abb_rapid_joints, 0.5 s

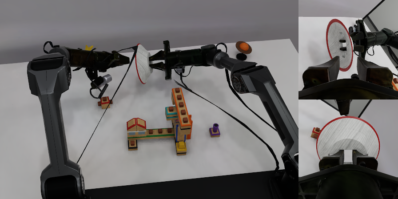R joints 12 163 -130 90 56 31, 546 37 122, 22 94 -26, 84 -5 54, 17. L joints 1 132 -91 -76 60 -108, 498 134 180, 33 -84 -43, -54 -54 64, 31. Camera -489 151 1047, 68 -7 -73, -11 -99 0
T_ROB_R: MoveAbsJ [12.1,162.8,-129.5,90.3,56.2,31.3], vmax, fine, tool0;
T_ROB_R: g_MoveTo 17.0;
T_ROB_L: MoveAbsJ [0.7,132.3,-91.1,-75.9,59.7,-108.4], vmax, fine, tool0;
T_ROB_L: g_MoveTo 31.3;

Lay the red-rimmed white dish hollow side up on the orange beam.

T_ROB_R: g_MoveTo 27.3;
T_ROB_L: MoveAbsJ [0.0,133.6,-92.4,-77.5,61.0,-109.3], vmax, fine, tool0;
T_ROB_L: g_MoveTo 30.2;
